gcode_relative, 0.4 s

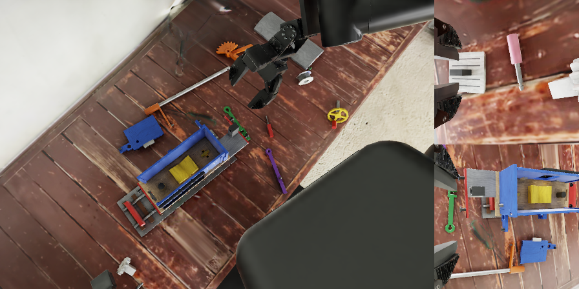R 363 -263 206, 19 50 -85, 97 -22 9, 70. L 154 377 39, -25 6 -97, -22 -97 0, 32. Camera 180 48 953, 18 -20 -96, -75 -66 0

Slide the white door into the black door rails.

T2 G91 G1 X-2.7 Y-0.1 Z-8.5 A0.1 B0.0 C-0.4 S0.0
